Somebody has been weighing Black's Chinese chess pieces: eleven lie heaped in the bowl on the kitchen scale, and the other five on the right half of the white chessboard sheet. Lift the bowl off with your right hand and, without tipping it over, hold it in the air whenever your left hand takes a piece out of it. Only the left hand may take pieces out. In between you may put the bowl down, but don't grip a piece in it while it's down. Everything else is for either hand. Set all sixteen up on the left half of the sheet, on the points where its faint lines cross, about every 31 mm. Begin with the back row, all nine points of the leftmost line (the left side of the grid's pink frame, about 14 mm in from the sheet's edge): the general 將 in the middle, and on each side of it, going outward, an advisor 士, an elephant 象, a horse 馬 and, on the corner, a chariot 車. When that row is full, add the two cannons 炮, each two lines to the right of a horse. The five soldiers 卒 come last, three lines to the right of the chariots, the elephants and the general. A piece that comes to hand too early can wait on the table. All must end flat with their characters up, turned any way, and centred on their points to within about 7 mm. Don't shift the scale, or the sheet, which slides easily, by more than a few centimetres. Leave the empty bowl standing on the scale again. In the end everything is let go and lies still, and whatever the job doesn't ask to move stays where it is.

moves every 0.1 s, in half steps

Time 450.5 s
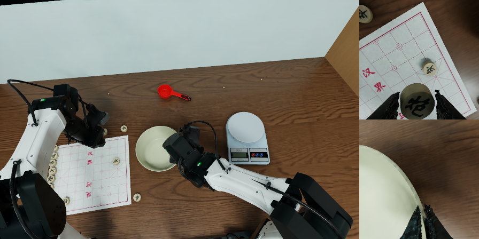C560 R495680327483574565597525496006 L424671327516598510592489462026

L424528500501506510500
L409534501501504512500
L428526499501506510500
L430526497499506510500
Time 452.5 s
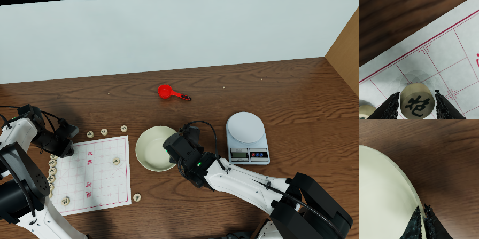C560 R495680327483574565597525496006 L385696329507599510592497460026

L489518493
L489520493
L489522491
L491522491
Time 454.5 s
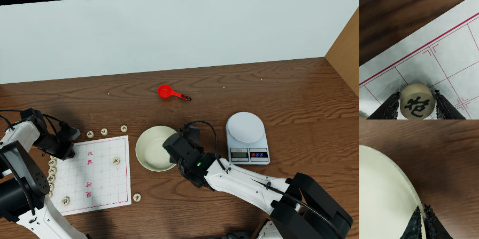C560 R495680327483574565597525496006 L384701328506599510592499460026

hold
hold
L502496504
L502496504
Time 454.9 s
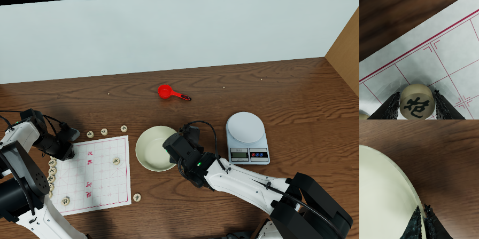C560 R495680327483574565597525496006 L384701328505599509592499460025

L502496504500502500514
L502496504500502500514
L501496506502502498507
L503496508
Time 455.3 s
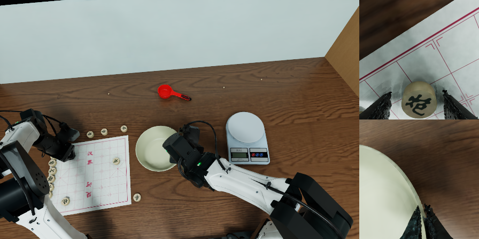C560 R495680327483574565597525496006 L383701327504600508592500460038

L503496508
L503496508
R521498506 L501478514508500501500
R545498515 L496460518512500503500
R570496519 L494444521516500506500
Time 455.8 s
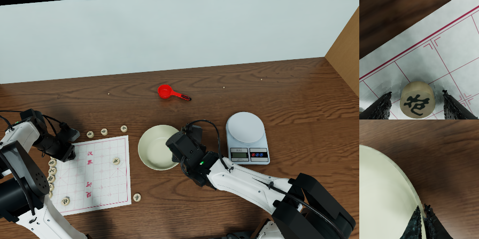C560 R499680329484574565597525494006 L384701327505600508592499460038

R582494520 L491428527521500508500
R561494514500494500496 L489428527521500508500
R557496512498490498496 L497424528515496508500
R563498512498490500496 L503422528510492505500
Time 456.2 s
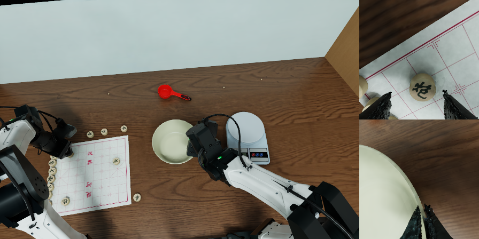C560 R511679333486574566596525492006 L383694329503599512592502460038

R555500510498490500496 L503430528510490505500
R555498510500490500496 L512438543508478505500
R559498512500488500496 L529450551502468504500
R551500509500488500496 L527462547502470504500
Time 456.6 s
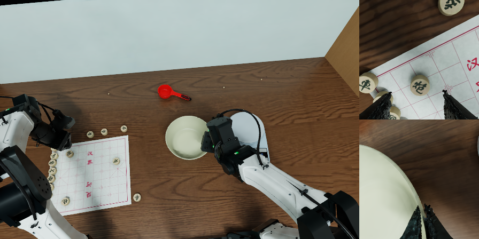C560 R521678335486574565596526491006 L385686333502599513594503466038

R553498511500488500496 L528478545498464502500
R557498512500486500496 L530492539490458499500
R549498509500488500496 L520496536492462501500
R551498509500488500496 L526494543492460501500
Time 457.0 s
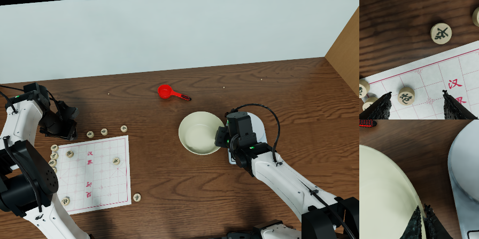C560 R533677339488574566596525490006 L391683339501599510598501480038

R555498510500486502496 L530490543492458501500
R547498509500488502496 L524492541494462501500
R547496511500486500496 L526502541494462501500
R553492515500486502496 L526510541492460501500
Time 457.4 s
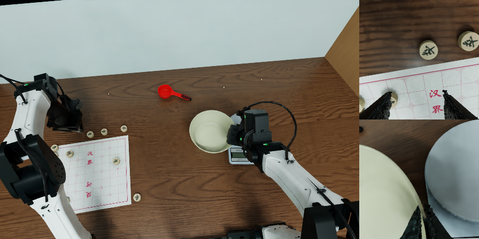C560 R543678341487575565596525490006 L396681345502600505600498496038

R544490519502486502496 L522512536494466503500
R546486527504486502496 L516530524496476504500
R551486529504486502496 L505542513500484504500
R546486527504488502496 L497540506500488504500
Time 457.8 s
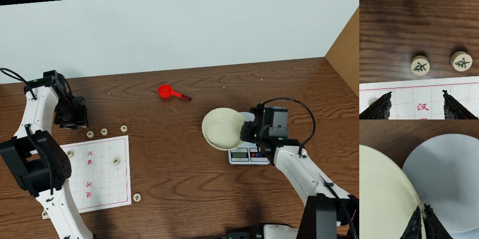C560 R555677344487575565596525490006 L399685350502600504600497508038

R548486527504486502496 L501536494494492503500
R553486529504486502496 L501526492494494503500
R546486527504488502496 L501522494496496504500
R549486529504486502496 L501520494496496504500
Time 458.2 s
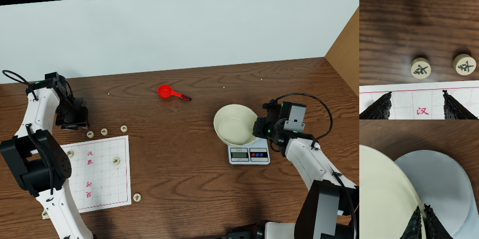C560 R565677347487576564596525490006 L399686349502600504599497510038

R555486530504486502496 L501518494496496504500
R549486529506488503496 L500516496496496504500
R546488527506488503496 L502514496
R540490524506486503496 L502510498
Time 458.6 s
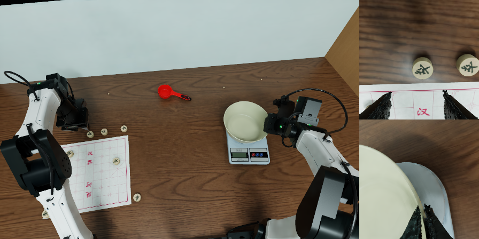C560 R575676350487576564596525491006 L398687349501600503599499511038

R542492524506488503496 L502508498
R524492519506488503496 L500506500
R511502515506490505496
R505510513504490504496
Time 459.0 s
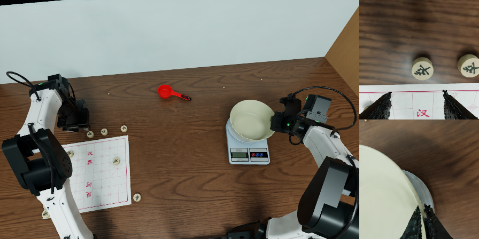C560 R580677351486575564597525492006 L399689349501600502599499512038

R507516513504492504496
R505514513504492502496
R501512510506492503496
R499512508506492505496
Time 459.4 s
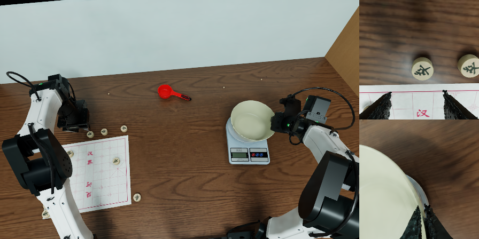C560 R581679353486575565597524493006 L399689349501600502599499512038

R496516504504494504496
R494524499499494506496
R492528495499494506496
R491528493497494506496
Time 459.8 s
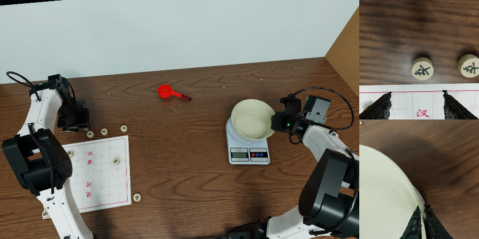C560 R582679354486574566597524494006 L399689349501600502599499512038

R491524491497494508496
R491520491497494508496
R491520491497494506496
R491518491497494506496
R491520491497494506496
